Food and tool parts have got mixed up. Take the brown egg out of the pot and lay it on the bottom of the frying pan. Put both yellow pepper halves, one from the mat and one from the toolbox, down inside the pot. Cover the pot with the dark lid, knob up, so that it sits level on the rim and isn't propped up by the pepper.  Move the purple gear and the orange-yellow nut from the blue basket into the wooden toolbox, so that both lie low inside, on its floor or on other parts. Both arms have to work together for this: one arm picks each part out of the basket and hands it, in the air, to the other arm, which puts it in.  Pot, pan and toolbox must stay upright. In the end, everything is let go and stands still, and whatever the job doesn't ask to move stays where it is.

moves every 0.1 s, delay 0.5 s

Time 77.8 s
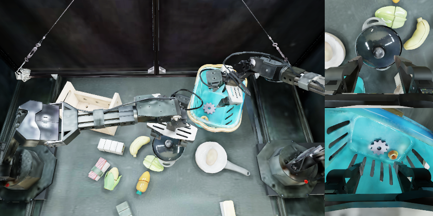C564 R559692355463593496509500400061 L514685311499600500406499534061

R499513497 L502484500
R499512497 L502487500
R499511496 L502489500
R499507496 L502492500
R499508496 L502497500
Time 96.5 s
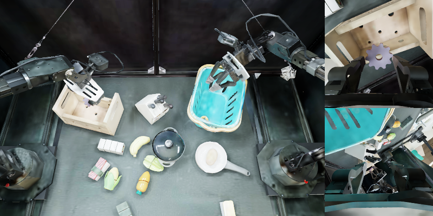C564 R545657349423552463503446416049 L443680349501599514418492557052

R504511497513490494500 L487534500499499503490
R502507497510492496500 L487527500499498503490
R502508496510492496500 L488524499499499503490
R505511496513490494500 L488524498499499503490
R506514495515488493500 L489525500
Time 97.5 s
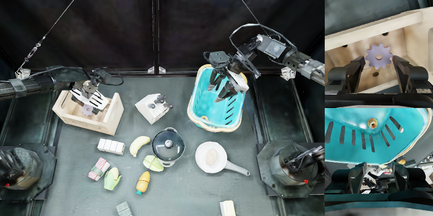C564 R551671347449579467525478406049 L436701349483598505415483549052

R503508495507494496500 L492505498
R503508495506495497500 L492505497
R504508495506495497500 L494503498
R504508494506495497500 L496502499
R503506495505496497500 L498501499
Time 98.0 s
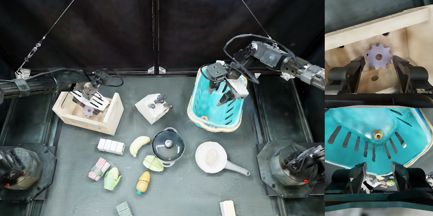C564 R553676346459588474537490407049 L436705350484599505414483549052

R501503495502498499500 L498501499
R501502495
R501501497
R500500497
R500501497 L500500500500500500514
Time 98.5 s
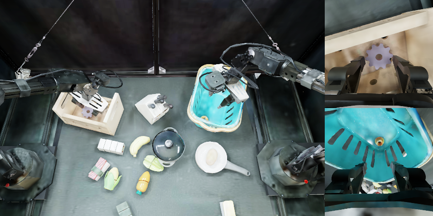C564 R554679346466592480544497410049 L435706350482598504415482549052

R500500497 L500500500500500500511
R500500498 L500500500500500500509
R499500498
hold
hold
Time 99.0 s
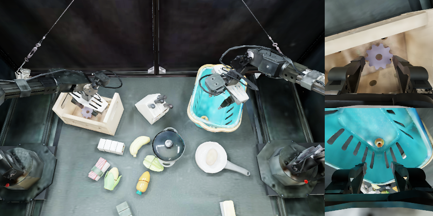C564 R555680345467592481546498411049 L434706350481598504415482549052

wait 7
R497501497501501499500 L501493500
R494501494 L502486500
R494516493 L504479500
R495531495 L508473502
R497530497 L508477502
R498534497 L509476502
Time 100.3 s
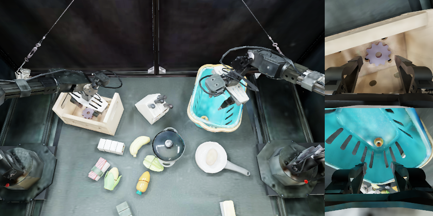C564 R554680345466592481545498411049 L434706350481598504415482549061

R499539497 L510472501
R500534498 L510474502502502498500
R501535499 L510468502502502498494
R501536498 L510462501501502498494
R501530497 L510466500
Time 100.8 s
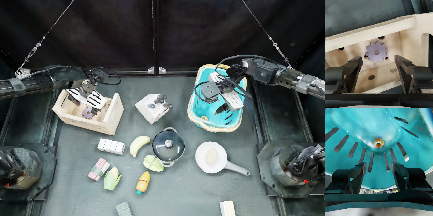C564 R552687343466592483544499410049 L434700349480598502414481547061

R501522497 L508469500
R501516497 L506472500
R501514498 L506472501
R502512498 L506476502502502499500
R502511498 L506480501
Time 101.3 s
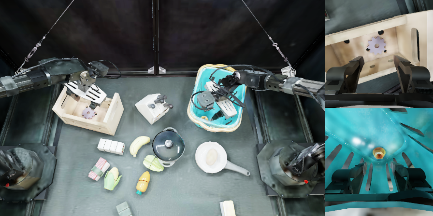C564 R551701343466592483544499410049 L436689349480598502414481547056

R502508497 L505485501502502498500
R501507498 L504486501502502498500
R501508498 L503485502502502498500
R501509498 L503485502
R501510498500499499500 L503486502
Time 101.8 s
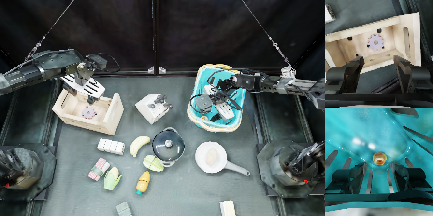C564 R551706343466592483543500410049 L437680349480598502414481547056

R501510498 L503485503
R501508498 L503488502
R502506497 L503490502
R502504498 L503492502
R502504498 L502493502
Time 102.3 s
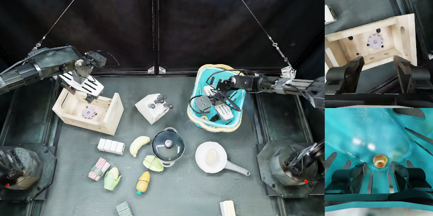C564 R551708343466592483543500410049 L436676349480598502414481547056

R503504497 L504494502
R502504498 L503494502
R502503498 L502495501
R501502499 L501497501
L501498500
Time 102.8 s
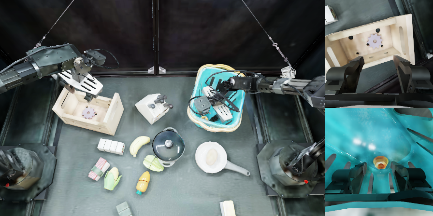C564 R550710344466593484543500410049 L436674349480598502414481548056

R500501499500500500465 L501499500
R501501499500500500465
R501500500500500500479
R500499501500500501487
R500500500500500500487
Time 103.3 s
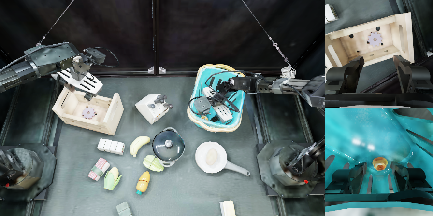C564 R551710343467593483544499410049 L437673349481598504414482548056

R500499501501501500487
hold
hold
hold
hold
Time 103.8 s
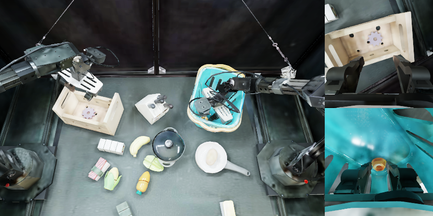C564 R551711343467593483545499411028 L437672349481598504414482548056

hold
hold
R500492501 L507496500499498494500
R500484501 L513492500498497489500
R499473502 L519487501497496483500
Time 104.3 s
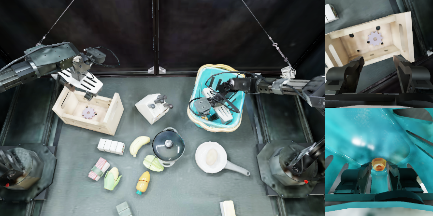C564 R551711343467593483544499410028 L437672349481598504414482548056

R498466503 L522483502497495479500
R498460505 L522482503498494478500
R498456505 L522483502498494479500
R499463506 L517487501498496484500
R499462506 L516487502498496484500
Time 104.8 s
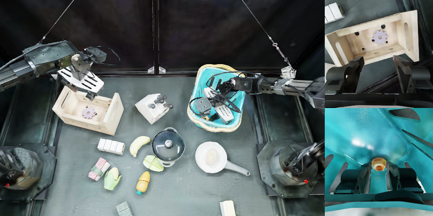C564 R552708342468593483544499410028 L441671348489599502413489548056

R499459506 L519485501498496483500
R498464506 L515488502498496485500
R498469505500500505490 L517487501497495484500
R497471506499501508490 L520486501497495481500
R495473507498502514490 L523484500496495478500
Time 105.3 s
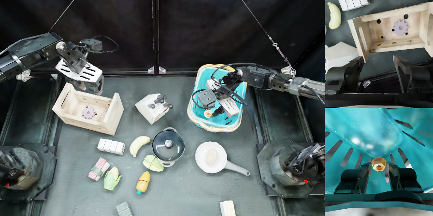C564 R552693342468593482545498410028 L449665349517599500411516543056

R492476507497502519490 L523485500496494477500
R488477506497503522490 L522485501495493478500
R486478505496504523490 L523484501496494478500
R482476505495504523490 L523484501495494477500
R480475506495503523490 L524484501495494477500
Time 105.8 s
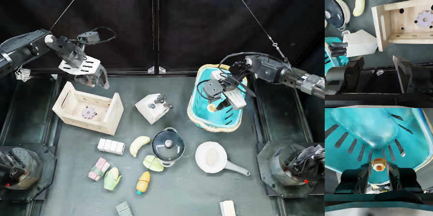C564 R552681342463591481544499410028 L458658350542591499416539538056

R476473508495503523490 L523483502495493477500
R474473509494503523490 L523483502495493477500
R470472510494503522490 L522482502495493477500
R468471511494503522490 L522483502495494477500
R477478509496502516490 L514490502496495485500
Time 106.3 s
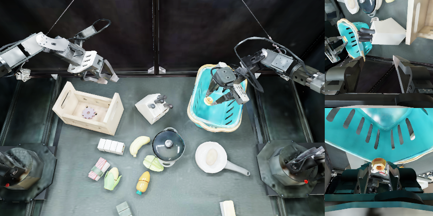C564 R547671344436574478541508409028 L469650350570572499432567531056

R476477511497502515490 L513492502496495487500
R471474512498501516490 L517492500495496485500
R471474510498501515490 L515494500495497486500
R469473509497501516490 L516494499495497485500
R467471511497501519490 L518491501495496483500
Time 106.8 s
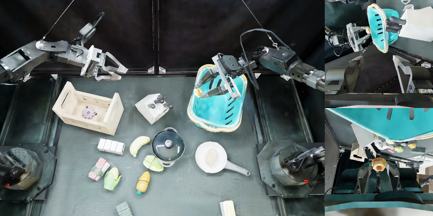C564 R536661346416549476534512407028 L479642351589545503456586524056

R472475509498501516490 L515493501495496486500
R472475509497501517490 L513494500495496488500
R470472510497502520490 L512496501495496488500
R469472510496502523490 L508499501496498492500
R471474509496502524490 L504502499496499496500
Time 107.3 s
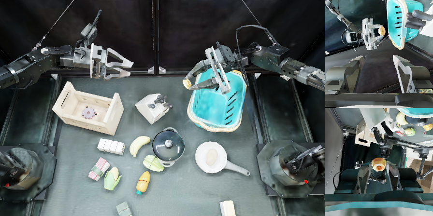C564 R526652350408530476529514405028 L486636351597524506476595521056

R476477507496502524490 L500505500497500499500
R479479507496502524490 L499506500
R483482505496502524490 L499506499
R487486504496502523490 L499505500
R486489502497502519490 L499503500
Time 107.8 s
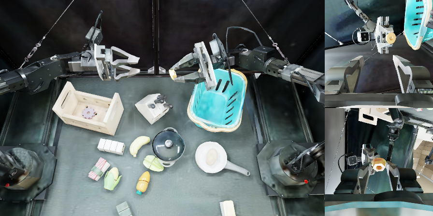C564 R514643352403503478522516404028 L491632352599507509491598517056

R487491502498502514490 L499503500
R487493502499501510490 L499502501
R490492502500501508490
R491493501501501506490
R491493501501501504490
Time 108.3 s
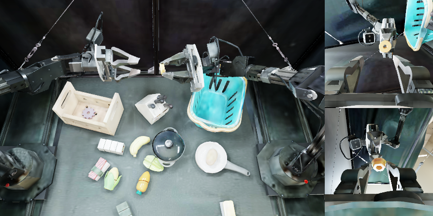C564 R506638354406470481515515402028 L491633351599507509492598516056

R491494500
R491495500
R494495502
R496494501
R498494502
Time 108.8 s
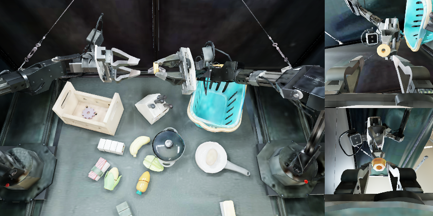C564 R501637353410460484512513402028 L491633351599507509492598515056

R498494502
R498494501
R498495501
R499496500
R500496501
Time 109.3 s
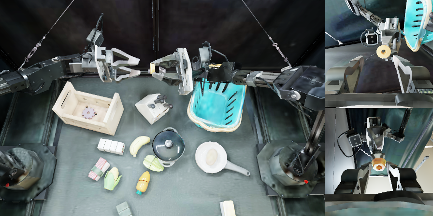C564 R499637353410460484512513402028 L491633351599507509492598515056

R500498501
hold
hold
hold
hold
hold
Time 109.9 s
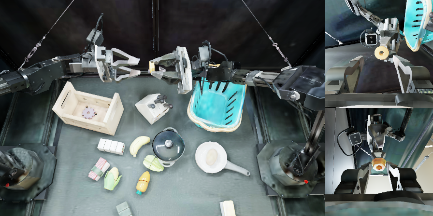C564 R499636353411458484511514402028 L491633351599507509492598515056

L507501502
L513501503
L513499503
L513496499
L513496499
L511495498
L510496498
L510495498
L510496498
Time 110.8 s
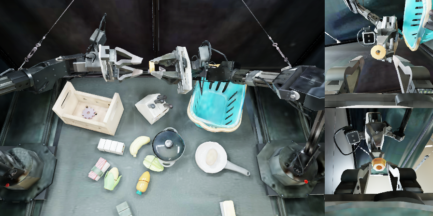C564 R499635353411458484511515402028 L493635353599508510491599514056

L510494498
L511495499
L511495498
L508495497
L505495496
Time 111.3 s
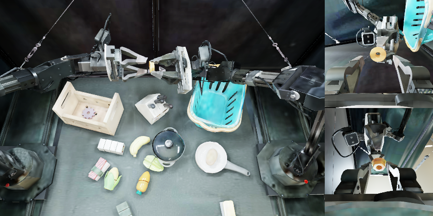C564 R499635353411458484511515402028 L497635354599508510491599514056

L503495497
L503494497
L503495497
L503495496
L503495497
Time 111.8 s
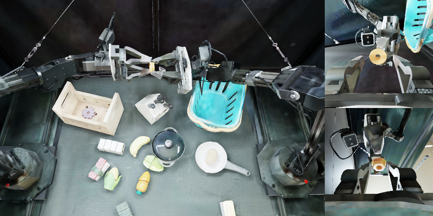C564 R499635353411458484511515402028 L499635354599508510491599514056

L502497498
L501497499501500499460
L500499500500499500460
L499498500500499500460
L499498500500500499469
L500498499500500499469
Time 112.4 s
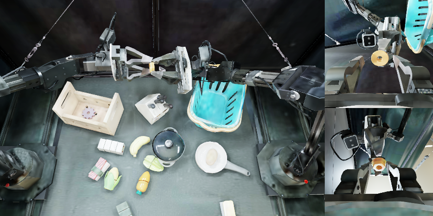C564 R499636353411458484511515402028 L500635353599507509491599515056

R500502500 L499498500500500499469
L499498499
hold
R499502499
R499502499
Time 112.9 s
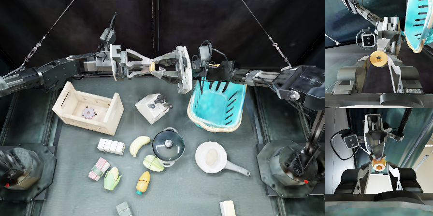C564 R499635353411457484511515402028 L500635354599508510491598515032

L500498499
hold
R500501499500499499521
R500502500500500499521
R500501500500500500515
L500504501
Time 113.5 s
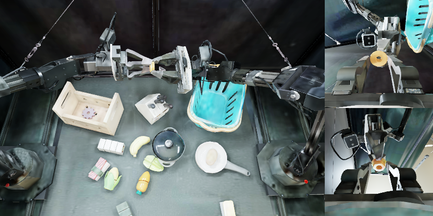C564 R499635353411457484511515402028 L500635354599507510491598516032

L500503502
L500504501
L500503501
R508501501499500500500 L492502500
R516504501 L485501499
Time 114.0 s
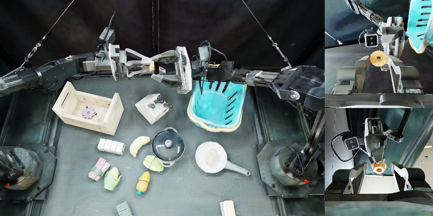C564 R498636353411459483511515402047 L500633353599505509493599516032

R526504503 L479503497500501507490
R532500505 L475507499499502514490
R539495504 L473513499500502519490
R542494504 L472516500502503520490
R532493502 L479511502503502514490
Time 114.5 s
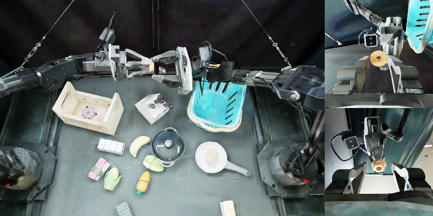C564 R500636353411458483512514402048 L499634353599506509492598516032

R525495501 L477517502503502514490
R519496498 L472521500502502515490
R515498497 L474520500501502514490
R510498499 L472525501501502513490
R506497499 L470530500500502514490
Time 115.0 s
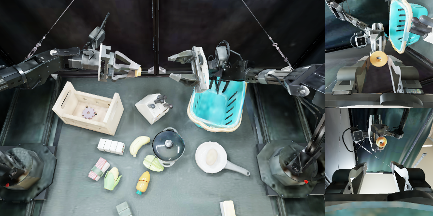C564 R514638356410458484511514402048 L489638351596528505472595514032

R503497498 L467534500499501515490
R502497498 L477524500499500510490
R502497498 L477525500499501510490
R502497498 L474529499499502513490
R501498499 L473529500499501513490
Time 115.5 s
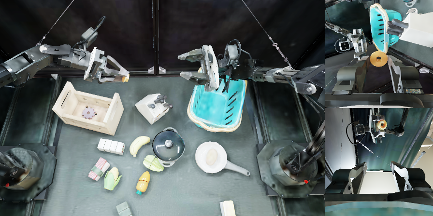C564 R520638357411458484511514402048 L479645350589546502454587517032

L472531500500501512490
L470533499499501512490
L468534499499501512490
L467535499499502514490
L468536498499502515490
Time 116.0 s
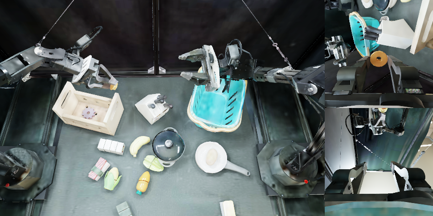C564 R521637356411458483512515402048 L468656349579561499440578519032

L469537497499502515490
L470538497499502518490
L470539498498502521490
L477534498498503523490
L483530496498504523490
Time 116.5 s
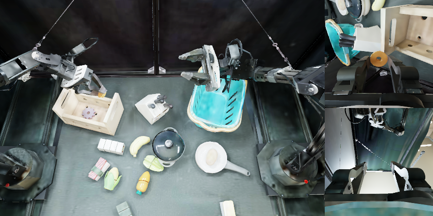C564 R521637356411458483512515402048 L456668348566575497427566520032

L495530495499505519490
L502534496499504515490
L506536496500502509490
L507533499501501504490
L506530498
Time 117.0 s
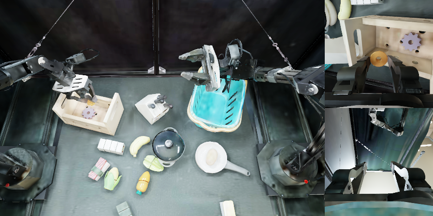C564 R521637356411458483512515402048 L444682347543590494412543522032

L503525496
L502522496
L502519496
L501517496
L501515496
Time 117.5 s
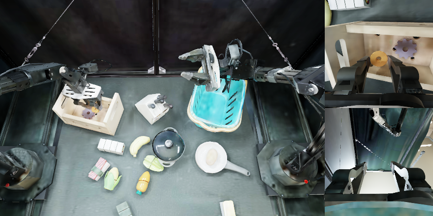C564 R521637356411458483512514402048 L446694346528596493408529525032

L501514496
L500514497
L500515496
L500513496499500500490
L499510496
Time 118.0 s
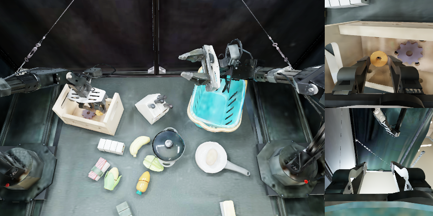C564 R521637356411458483512514402048 L448700346528596493408529525032

L498508496
L498507496
L497507496
L498504497
L498503498
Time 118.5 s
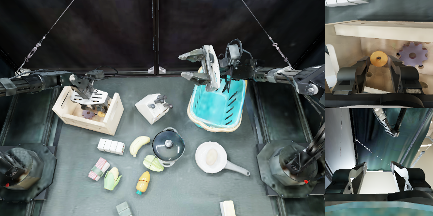C564 R521637356411458483512514402048 L450703346529595493408530525032

hold
hold
L500500500500500501514
L500500500500500501513
L500500500500500500511
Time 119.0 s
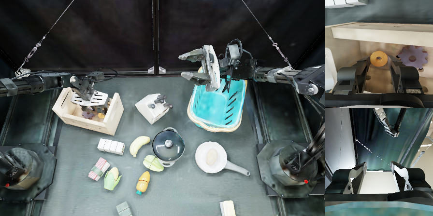C564 R521637356411458483512514402048 L449705345528596492408529525032

hold
hold
hold
hold
hold
